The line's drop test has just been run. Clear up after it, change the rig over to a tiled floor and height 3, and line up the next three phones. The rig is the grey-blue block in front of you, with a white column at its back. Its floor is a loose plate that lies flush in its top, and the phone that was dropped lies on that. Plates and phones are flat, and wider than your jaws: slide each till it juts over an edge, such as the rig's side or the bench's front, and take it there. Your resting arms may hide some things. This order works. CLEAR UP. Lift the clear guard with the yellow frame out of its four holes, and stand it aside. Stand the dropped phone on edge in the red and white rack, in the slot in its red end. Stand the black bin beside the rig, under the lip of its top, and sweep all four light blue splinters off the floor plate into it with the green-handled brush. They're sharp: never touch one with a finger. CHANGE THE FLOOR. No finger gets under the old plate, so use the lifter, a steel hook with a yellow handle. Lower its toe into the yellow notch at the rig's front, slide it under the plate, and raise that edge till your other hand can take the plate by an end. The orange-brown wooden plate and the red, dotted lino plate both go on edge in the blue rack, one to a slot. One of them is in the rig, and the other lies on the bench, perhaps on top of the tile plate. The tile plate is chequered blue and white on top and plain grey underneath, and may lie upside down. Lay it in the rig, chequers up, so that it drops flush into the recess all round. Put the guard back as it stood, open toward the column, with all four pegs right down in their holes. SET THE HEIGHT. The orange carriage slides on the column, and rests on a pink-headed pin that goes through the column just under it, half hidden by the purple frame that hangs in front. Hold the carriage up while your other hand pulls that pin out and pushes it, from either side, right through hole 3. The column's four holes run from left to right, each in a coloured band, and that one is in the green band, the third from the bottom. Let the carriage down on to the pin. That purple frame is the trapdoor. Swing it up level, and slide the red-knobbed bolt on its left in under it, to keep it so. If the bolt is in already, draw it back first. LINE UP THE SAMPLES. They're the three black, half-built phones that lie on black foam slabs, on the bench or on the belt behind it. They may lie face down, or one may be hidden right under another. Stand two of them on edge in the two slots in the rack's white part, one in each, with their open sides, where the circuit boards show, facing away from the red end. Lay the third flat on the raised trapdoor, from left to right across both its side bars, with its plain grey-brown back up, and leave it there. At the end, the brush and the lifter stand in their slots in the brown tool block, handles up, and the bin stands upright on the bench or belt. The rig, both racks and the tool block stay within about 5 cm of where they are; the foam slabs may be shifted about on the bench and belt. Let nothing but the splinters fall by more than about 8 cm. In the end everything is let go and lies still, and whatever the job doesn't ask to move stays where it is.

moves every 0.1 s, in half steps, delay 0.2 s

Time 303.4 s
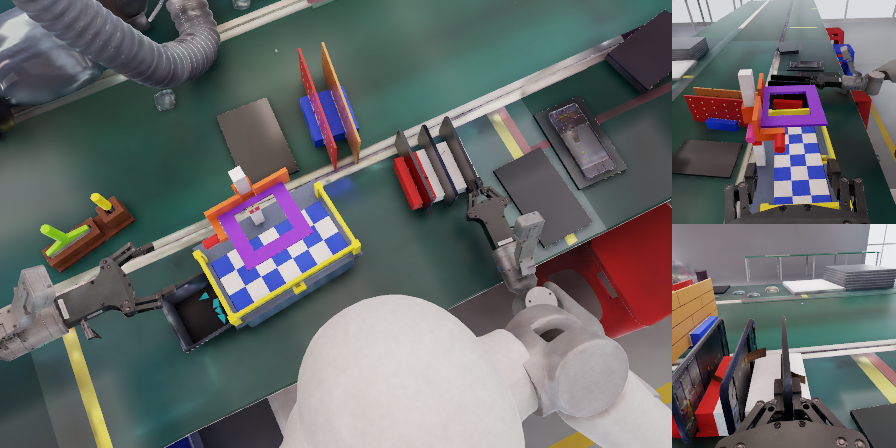C573 R572744345464499593593500536010e624700223 L437689287582525551553499415067e406665178

R501500498500500500532
R500500500500500500519
R500500500500500500510
hold
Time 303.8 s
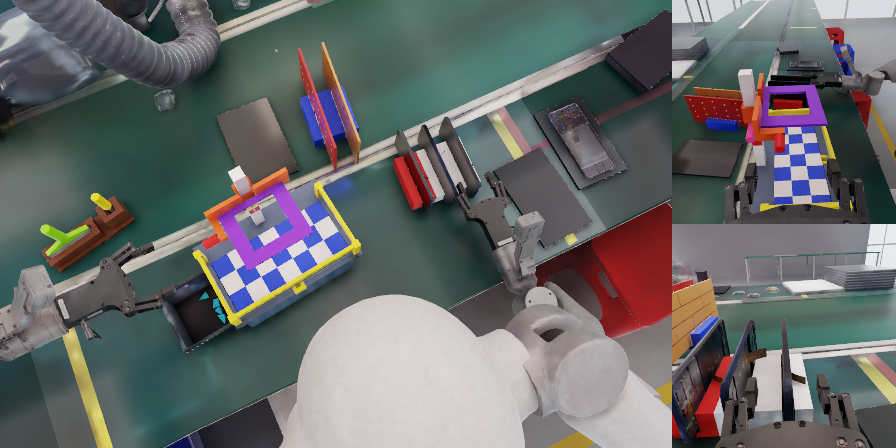C573 R572744345464498593593500536060e624700223 L437689287582525551553499415067e406665178

hold
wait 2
R511472477
R522442455
R523448485495490488500
